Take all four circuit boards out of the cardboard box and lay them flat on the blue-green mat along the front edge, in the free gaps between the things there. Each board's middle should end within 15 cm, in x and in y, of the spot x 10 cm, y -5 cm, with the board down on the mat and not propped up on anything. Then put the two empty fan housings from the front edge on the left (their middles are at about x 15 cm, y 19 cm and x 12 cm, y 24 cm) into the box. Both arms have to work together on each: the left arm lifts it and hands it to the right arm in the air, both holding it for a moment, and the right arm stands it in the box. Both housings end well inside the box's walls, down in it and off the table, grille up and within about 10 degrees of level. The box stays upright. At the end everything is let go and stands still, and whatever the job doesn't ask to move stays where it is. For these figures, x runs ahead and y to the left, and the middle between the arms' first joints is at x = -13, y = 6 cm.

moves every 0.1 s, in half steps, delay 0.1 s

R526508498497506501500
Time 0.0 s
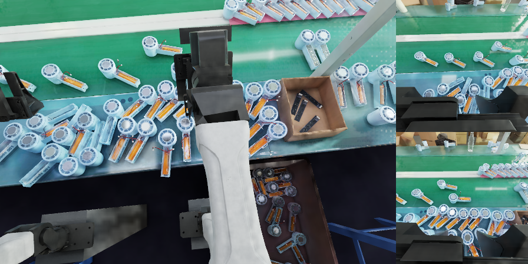C571 R503615318492568573600502509072 L390618306494571570600501508075

R553514500494514503500
R602528497486526504494
R635544495480534507494
R655560492472538510491
R661574491466538511500
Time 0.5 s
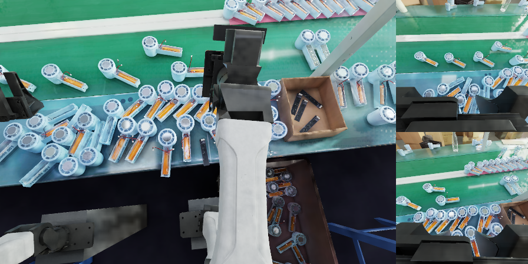C571 R521616319505569572599503490063 L390618306494571570600501508075

R659580485463536514491
R658578483463536516500
R658574480465536517491
R658574480464538519500
R654576478464538519491
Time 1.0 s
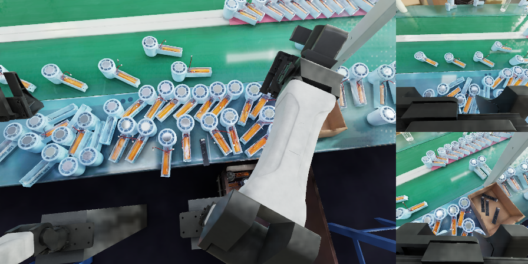C571 R559627320522580556590504458051 L390618306494571570600501508075

R655580476463540521495
R652584470463542521491
R652586465462546520500
R618606460464540519495
R585624458466534520500
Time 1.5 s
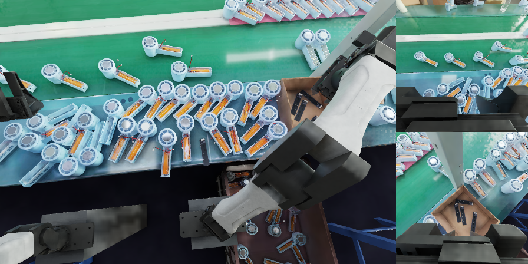C571 R595636322530587538575503434037 L390618306494571570600501508075

R531630456470522520500
R505620466477514517500
R493586471483508514500
R494562478488506509500
R498550483490506506500
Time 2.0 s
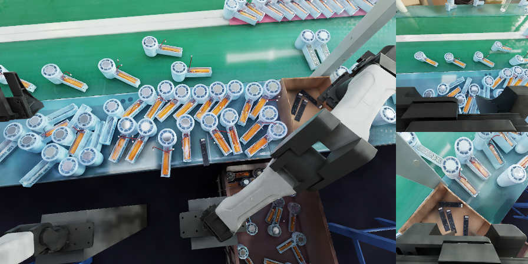C571 R603650319528592527568501427037 L390618306494571570600501508075

R497550480489506508500
R496550479489506508500
R494550478488506509500
R495546481489504508500
R497534485492504507500
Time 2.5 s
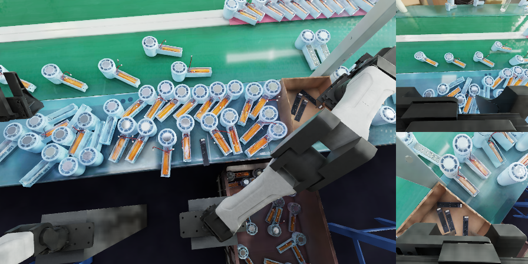C571 R603653318527593525567500426037 L390618306494571570600501508075

R500518488495502504500
R501502494
R499496497
R498496499
R497496501
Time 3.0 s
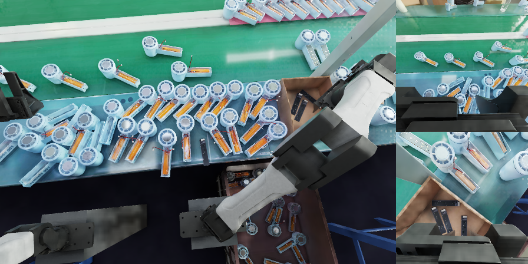C571 R603657316526594522566499425037 L390618306494571570600501508075

R497496501
R497496501
R497496501
R497496501
R497496501
R497496501
R497496501
R497496501
R497496501
R497496501
R497496501
R497496501
R503512499499498502500
R508528498497498505500
R511540497494498506500
R514550496493498508500
R515546494494496506500
R514538496
R514526499
R512526502
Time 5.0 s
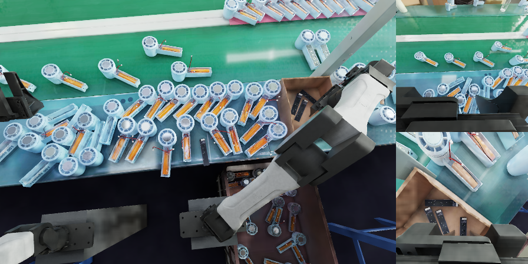C571 R603663315522596518567499425037 L390618306494571570600501508075

R512532502
R512538502
R512542502
R512542502
R514536503
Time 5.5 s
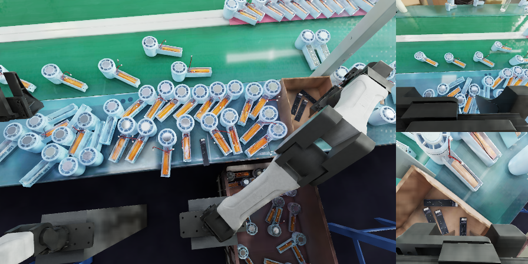C571 R603665315522596518567499426037 L390618306494571570600501508075

R514532503
R514528503
R512528502
R512528502
R512528502
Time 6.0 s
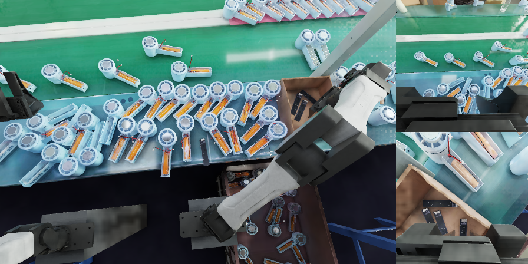C571 R603666315522596518567499426037 L390618306494571570600501508075

R509524500
R504516500
R502508501
R502508501
R502508501
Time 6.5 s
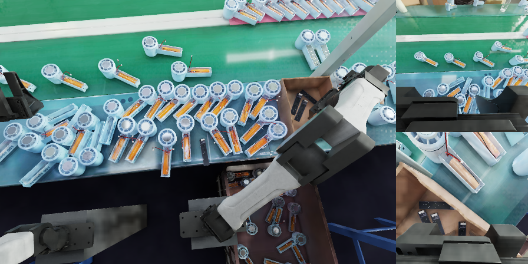C571 R604668315522596519567499426037 L390618306494571570600501508075

R502508501500500500495
R502508501500502500495
R502508501500502500491
R503508499500502500491
R503506499500502500495
R499508497497502501491
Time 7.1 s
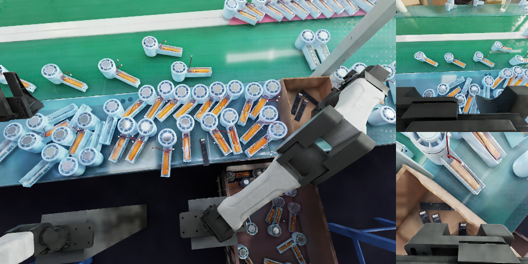C571 R605668316522595520568500426019 L390618306494571570600501508075

R497508496497502501495
R497508496497502501491
R497508496497502501492
R499506497497502501495
R499506497497502501495
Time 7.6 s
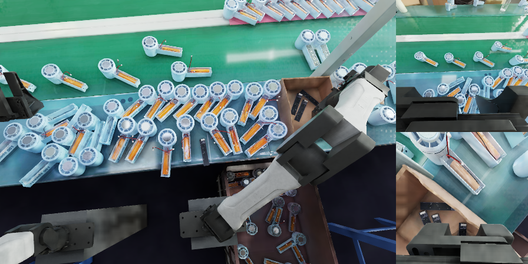C571 R605668316522595520568500426016 L390618306494571570600501508075

R499506497497502501505
R499506497
R499506497
R499506497
R499506497
R499506497
R499506497
R499506497
R495480502498500499500
R492454507501500498500
R487404516503500495500
R481352526506500494500
R460326526508500490500
R435324519508496490500
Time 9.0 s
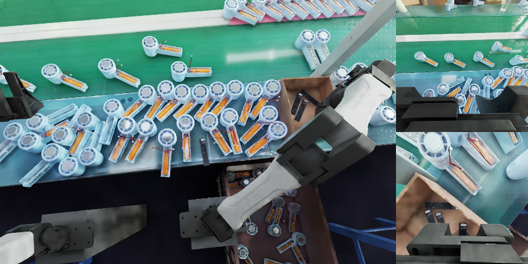C571 R606660317524595522567500426016 L390618306494571570600501508075

R373370486501490498500
R336392466501488498500
R313412449502486497500
R325422460510484490500
R337432471517484486500
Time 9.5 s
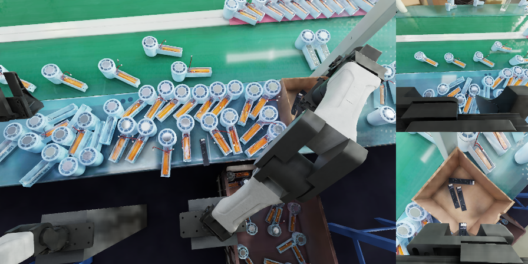C571 R579649311517597517573499431016 L390618306494571570600501508075

R342442472518486487500
R342446472517486489500
R339450468517486489500
R336454466517488491500
R333458462516490493500
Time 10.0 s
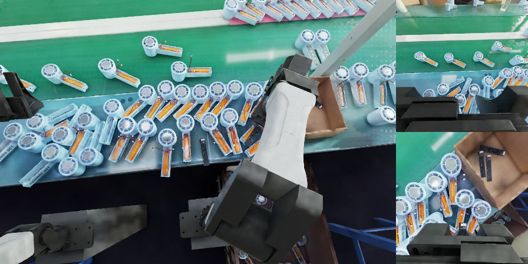C571 R543647301516597520582499443016 L390618306494571570600501508075

R334464458515492494500
R333468451511494497500
R333472439507496499500
R334474433506498501500
R337478428504500500500
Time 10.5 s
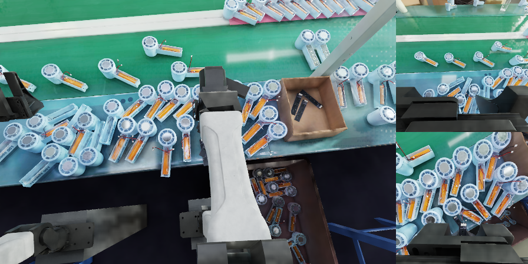C571 R507646293514595526591499458016 L390618306494571570600501508075

R341478428503502502500
R343478429503502502500
R344480434503504502500
R352484450505504503500
R358486463508506507500
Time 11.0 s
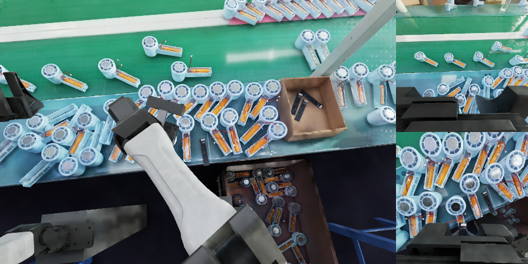C571 R472648279512596525595496470016 L390618306494571570600501508075

R397518479510508508500
R429546492510508508500
R460554505510508510500
R475552511510506510500
R478522515510504510500
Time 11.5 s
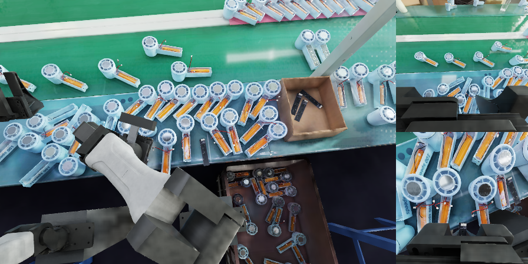C571 R457660274514596524595494470016 L390618306494571570600501508075

R474494518511502513500
R472478517511500513500
R480474512510500510500
R484474507509500509500
R487474507508500507500
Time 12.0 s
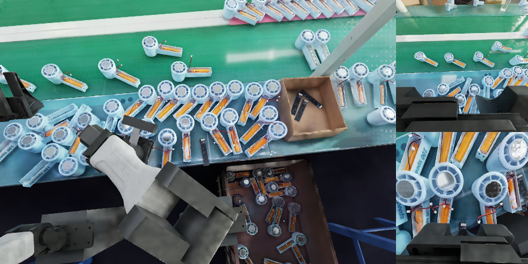C571 R456664275512596526595496469016 L390618306494571570600501508075

R488474505508500507500
R490476506507500508500
R490476506505500507500
R492482502504500505500
R495492502
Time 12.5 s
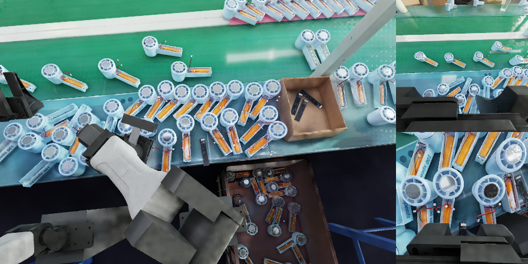C571 R455662276510595529595499468016 L390618306494571570600501508075

R496496500
R496496500
hold
hold
R504502497
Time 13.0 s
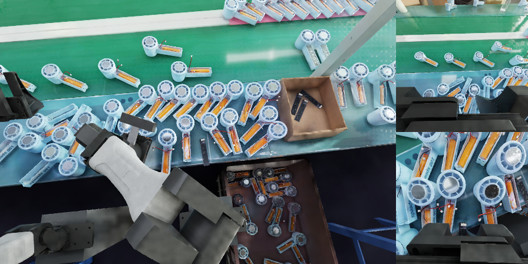C571 R454661276509595530595501468016 L390618306494571570600501508075

R504502497
R504502497
R504502497
R504502497
R504502497
R504502497
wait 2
R503514506
R504526514
R507534524
R509542530
R510540526
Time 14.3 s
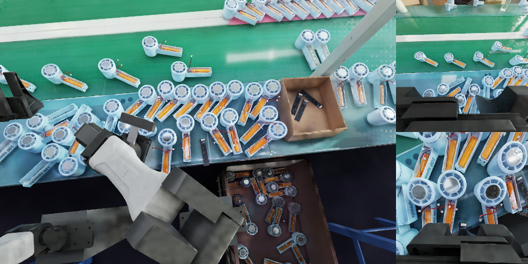C571 R454662277509595530595501468016 L390618306494571570600501508075

R513538526
R512534523
R514534524
R514532519
R511536513
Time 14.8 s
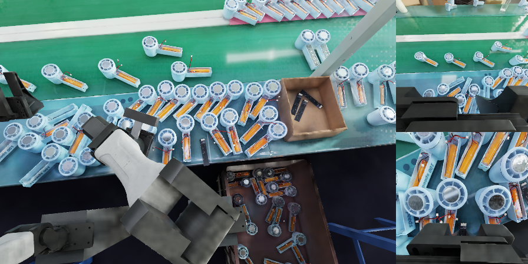C571 R455664281509595531595501468016 L390618306494571570600501508075

R510538510
R511542509
R512542507
R510538506
R510532503
